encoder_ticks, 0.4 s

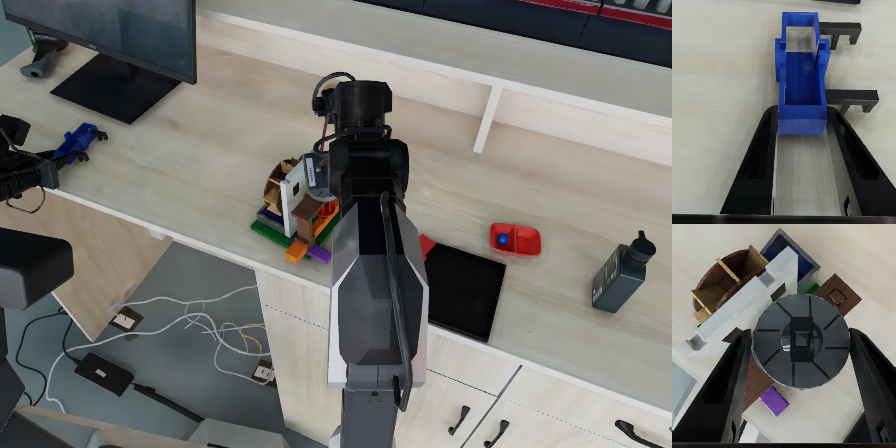R joints 13 104 -93 35 11 -7, 402 -222 159, 64 35 -68, 43 -90 -5, 57. L joints 0 113 -36 -53 -6 5, 455 325 21, 93 -10 -35, -11 -99 0, 29. Camera -140 -330 704, 62 11 -78, 20 -98 2
2195,3230,993,2448,2176,1965,57,2052,3336,1642,1442,1979,2099,29

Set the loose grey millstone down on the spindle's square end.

2193,3210,1045,2386,2208,1916,44,2052,3336,1642,1442,1979,2099,17
